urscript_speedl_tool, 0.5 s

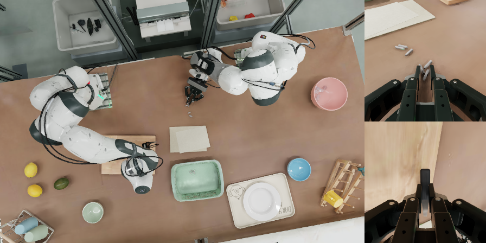R -210 1316 -39, -6 82 58, -13 -58 81, 12. L 39 1365 226, -42 50 -76, -87 0 49, 18. Camera 1380, 0 100 8, 100 0 0

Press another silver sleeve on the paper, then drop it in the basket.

speedl(in_tool([0.000, 0.000, 0.001, 0.00, 0.00, 0.00]), a=5) # right
rq_move(255) # right
speedl(in_tool([0.000, 0.001, -0.033, 0.01, 0.00, 0.00]), a=5) # left
rq_move(204) # left
